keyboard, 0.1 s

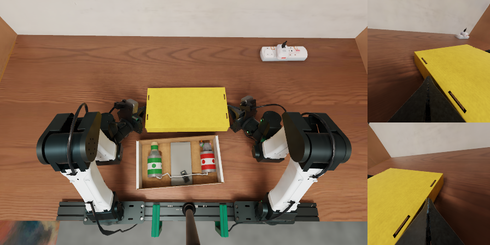R 193 745 318, -57 31 76, 82 20 54, 0. L -147 747 312, 54 31 78, 84 -21 -50, 0. Camera 790, 1 95 32, 100 -1 0

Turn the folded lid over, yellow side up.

R> d9 w1 e2 L> a9 r1 w1 q2 j1
